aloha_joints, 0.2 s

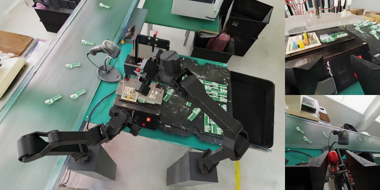R joints 47 90 97 -30 -7 -29, 306 53 377, 53 76 -38, 83 -38 40, 30. L joints -60 65 13 28 -24 -10, 216 74 106, 77 -52 -37, -57 -82 0, 51. Camera -142 12 942, 50 2 -87, 8 -100 2
[-1.055, 1.135, 0.227, 0.492, -0.421, -0.171, 0.59, 0.827, 1.566, 1.693, -0.519, -0.130, -0.506, 0.35]

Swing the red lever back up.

[-1.055, 1.135, 0.227, 0.492, -0.421, -0.171, 0.59, 0.784, 1.610, 1.770, -0.554, -0.167, -0.362, 0.34]
